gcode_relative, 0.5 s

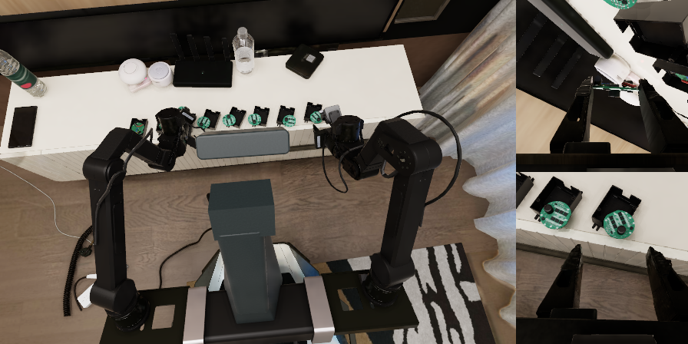R 422 -254 246, 79 15 -59, 18 -98 0, 54. L 522 194 224, 85 3 -52, -39 71 -59, 43. Camera 33 -22 1073, 30 -1 -95, -9 -100 -1

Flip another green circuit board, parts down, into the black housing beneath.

T1 G91 G1 X0.0 Y0.0 Z0.0 A0.0 B0.0 C0.0 S54.4
T2 G91 G1 X0.5 Y-0.1 Z0.0 A-46.4 B8.7 C18.6 S32.1
